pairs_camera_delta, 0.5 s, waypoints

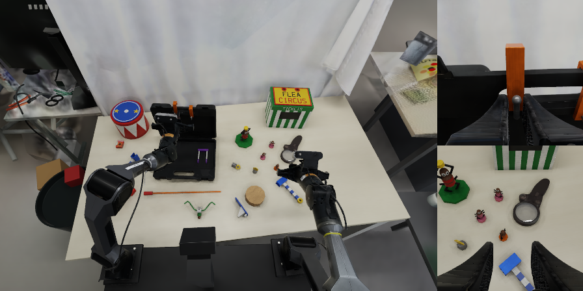R 279 75 819, 5 -26 96, 100 6 -4, 33. L -177 -126 948, 4 -73 68, 100 3 -2, 13. Camera 950, 0 -54 -84

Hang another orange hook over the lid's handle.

R: position x=+0 y=+0 z=+0 grip=+1 | L: position x=+1 y=+8 z=+10 rotation rx=+0.0 ry=+0.1 rz=-0.2 grip=-13
